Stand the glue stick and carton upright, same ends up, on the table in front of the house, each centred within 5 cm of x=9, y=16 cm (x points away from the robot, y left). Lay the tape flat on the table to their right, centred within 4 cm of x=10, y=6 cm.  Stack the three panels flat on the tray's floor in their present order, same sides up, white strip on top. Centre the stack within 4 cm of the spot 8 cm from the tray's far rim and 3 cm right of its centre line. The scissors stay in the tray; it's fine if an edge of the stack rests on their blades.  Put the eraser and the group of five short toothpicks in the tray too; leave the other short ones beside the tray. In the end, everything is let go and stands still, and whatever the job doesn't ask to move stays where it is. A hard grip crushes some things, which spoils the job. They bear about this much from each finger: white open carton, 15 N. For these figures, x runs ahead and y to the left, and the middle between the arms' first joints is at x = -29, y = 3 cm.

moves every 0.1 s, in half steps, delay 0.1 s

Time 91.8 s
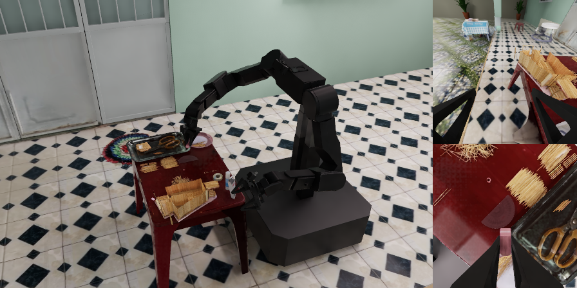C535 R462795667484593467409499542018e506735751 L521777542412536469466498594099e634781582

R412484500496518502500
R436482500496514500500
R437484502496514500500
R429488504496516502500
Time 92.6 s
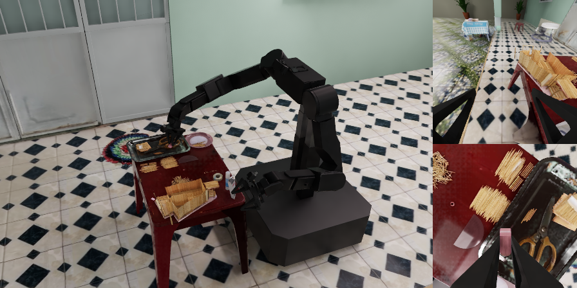C535 R440795667479593469418501557018e500735740 L521777542412536469466498594099e634781582

R437516511499516503500
R467520510501510502500
R491522509
R503522507
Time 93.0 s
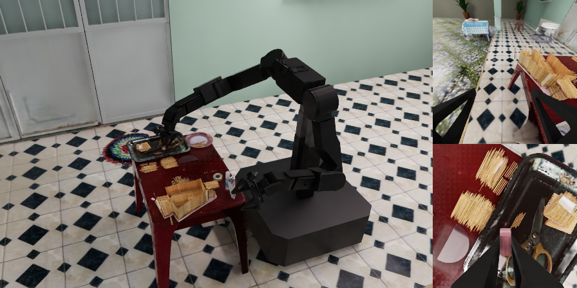C535 R432800669476592470422500563018e498736735 L521777542412536469466498594099e634781582

R509524505
R511524504
R505514502
R503510501
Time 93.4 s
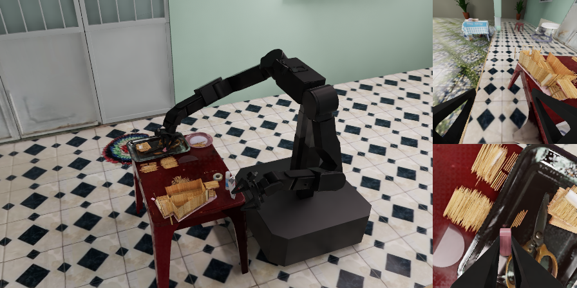C535 R433803670476593471423500563018e499737735 L521777542412536469466498594099e634781582

R504510500
R507516501
R507518501
R504510500
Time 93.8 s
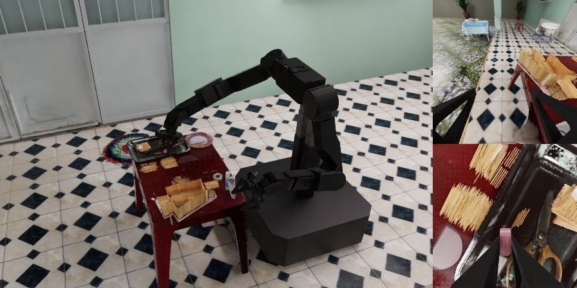C535 R433806670476592471423500563018e499738735 L521777542412536469466498594099e634781582

hold
hold
hold
R500498500500500500516
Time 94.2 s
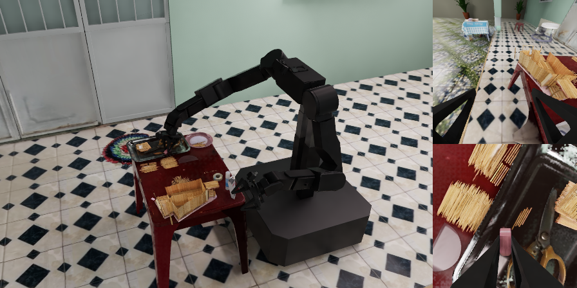C535 R434807670476593471423500563018e499738735 L521777542412536469466498594099e634781582

R500500500500500500516
R500500500500500500512
hold
hold
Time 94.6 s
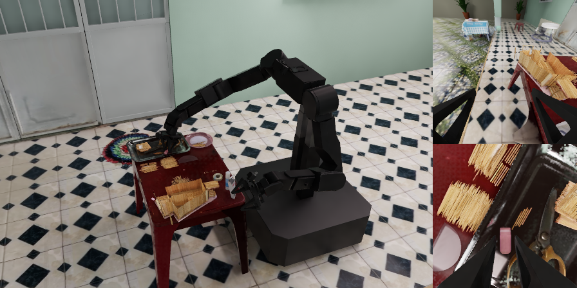C535 R434807670476593471423500563033e499738735 L521777542412536469466498594099e634781582

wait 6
R503472501
R504444505
R514406507
R519384522495500504500
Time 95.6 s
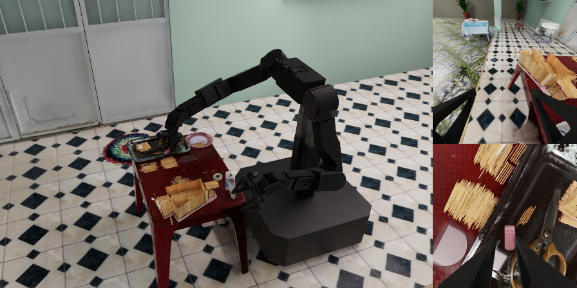C535 R437804669479594473422500563033e500737737 L521777542412536469466498594099e634781582

R539384533494500507500
R562396529494498507500
R572418518494494505500
R567438518495496502500e533490558
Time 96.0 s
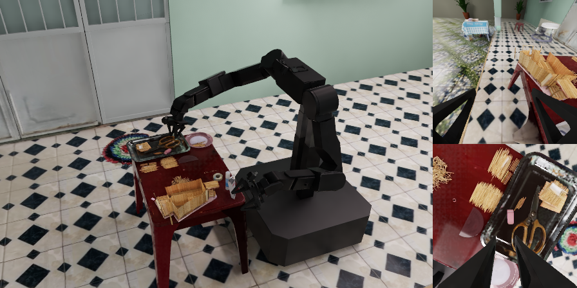C535 R445786675476593472423499564033e504733749 L521777542412536469466498594099e634781582

R546450514
R532458512
R514470511
R505480511
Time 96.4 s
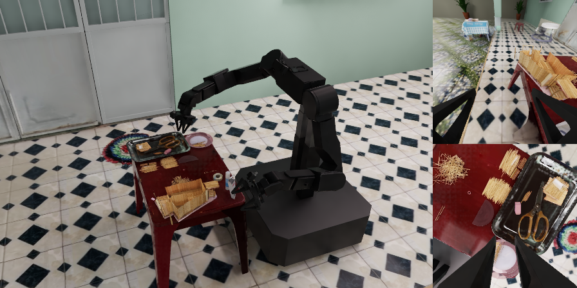C535 R453779676476593471422500563033e508732756 L521777542412536469466498594099e634781582

R499486512
R499486512
R499486512
R499486512
R499486512
R499486512
R498490510
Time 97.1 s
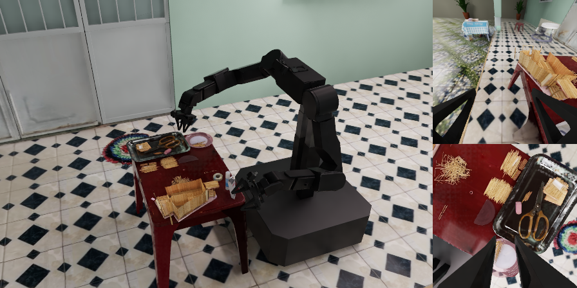C535 R454778676476592470422500563033e508732756 L521777542412536469466498594099e634781582

R500494504
hold
hold
hold
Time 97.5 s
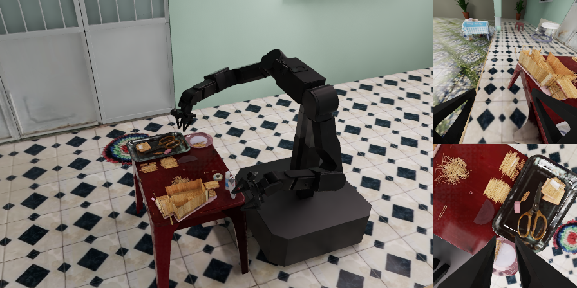C535 R454777677476592470422500563033e508731757 L521777542412536469466498594099e634781582

hold
hold
hold
hold
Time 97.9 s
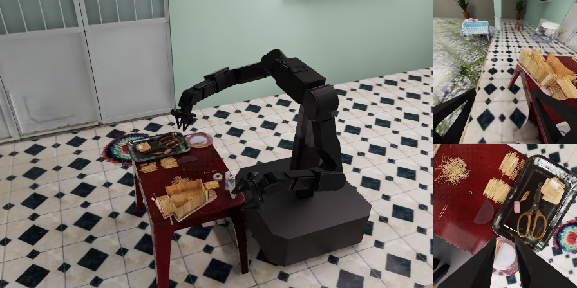C535 R454777677476592470422500563033e509731757 L521777542412536469466498594099e634781582

hold
hold
hold
hold
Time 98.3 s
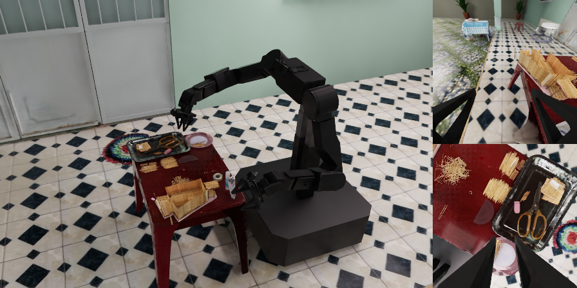C535 R454777677476592470422500563033e509731757 L521777542412536469466498594099e634781582

hold
hold
hold
hold
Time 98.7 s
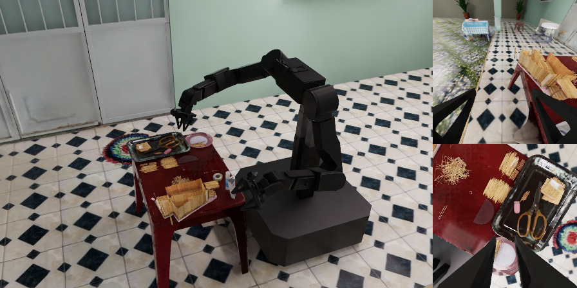C535 R454777677476592470422500563033e509731757 L521777542412536469466498594099e634781582

done
